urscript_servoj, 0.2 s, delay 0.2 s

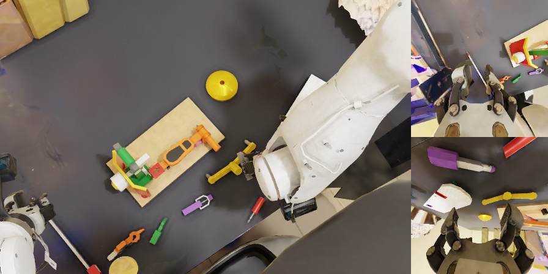R joints 36 -79 -65 -125 -68 -31 33, 313 -182 64, 26 -15 -95, 23 97 -9, 100. L joints -27 -29 38 -111 -13 24 -33, 470 248 177, 47 -17 -87, -34 -94 -1, 25. Camera 208 46 1001, 22 -15 -96, -56 -83 0
servoj([0.6217, -1.3740, -1.1365, -2.1747, -1.1858, -0.5422, 0.5703]) # right
rq_move(43) # right
servoj([-0.4793, -0.5143, 0.6709, -1.9403, -0.2328, 0.4110, -0.5735]) # left
rq_move(202) # left

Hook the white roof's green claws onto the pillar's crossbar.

servoj([0.6717, -1.1966, -1.2036, -2.1349, -1.1052, -0.5027, 0.4736]) # right
rq_move(42) # right
rq_move(201) # left
